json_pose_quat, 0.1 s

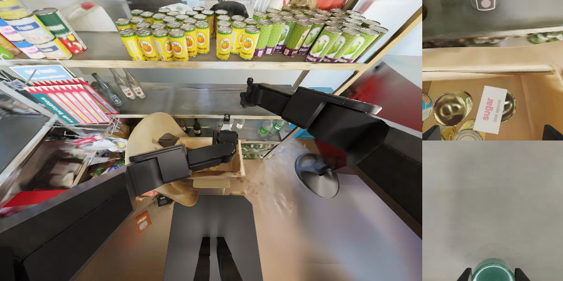R 747 -177 -255, 43 1 -90, 2 -100 0, 26. L 523 -42 -276, 50 -4 -87, -8 -100 0, 64. Base. Camera 217 25 244, 49 0 -87, 1 -100 1
{"right": {"position": [0.747, -0.177, -0.255], "rotation": [0.001, -0.975, -0.012, -0.221], "gripper": 0.026}, "left": {"position": [0.523, -0.042, -0.276], "rotation": [0.011, 0.965, -0.041, 0.259], "gripper": 0.064}, "base": [0.000, 0.000, 0.000]}

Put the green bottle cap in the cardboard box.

{"right": {"position": [0.748, -0.178, -0.250], "rotation": [0.001, -0.975, -0.012, -0.222], "gripper": 0.020}, "left": {"rotation": [0.012, 0.965, -0.040, 0.258], "gripper": 0.065}}
